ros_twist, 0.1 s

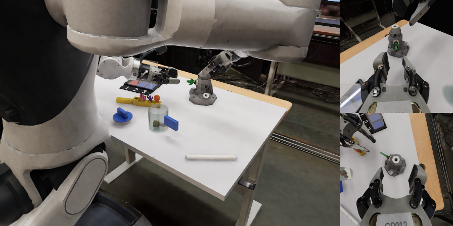R 541 -118 127, 15 69 -71, 98 -21 0, 71. L 469 -14 87, 70 -65 -30, -69 -73 -1, 35. Camera -253 -539 490, 67 52 -53, 61 -79 0

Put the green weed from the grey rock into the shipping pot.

right_twist: {linear: {x: -0.004, y: 0.000, z: -0.006}, angular: {x: 0.00, y: 0.00, z: 0.00}}
right_gripper: {position: 0.072}
left_twist: {linear: {x: 0.025, y: -0.015, z: -0.001}, angular: {x: -0.08, y: -0.07, z: 0.06}}
left_gripper: {position: 0.036}
